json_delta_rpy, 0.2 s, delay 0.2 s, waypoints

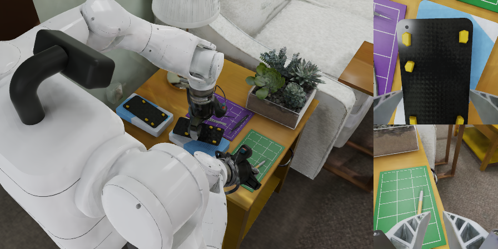R 432 -165 106, 75 -16 -64, -21 -98 0, 22. L 489 69 71, 0 1 -100, -96 -30 0, 75. Camera -199 -396 1089, 51 38 -77, 60 -80 0

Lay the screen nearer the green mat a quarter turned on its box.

{"right": {"position": {"x": -0.4, "y": 0.0, "z": -0.4}, "rotation": {"roll": 0.4, "pitch": -0.1, "yaw": 0.4}, "grip": 0.22}, "left": {"position": {"x": 4.5, "y": -2.7, "z": 6.5}, "rotation": {"roll": -0.1, "pitch": -0.1, "yaw": 16.4}, "grip": 0.64}}
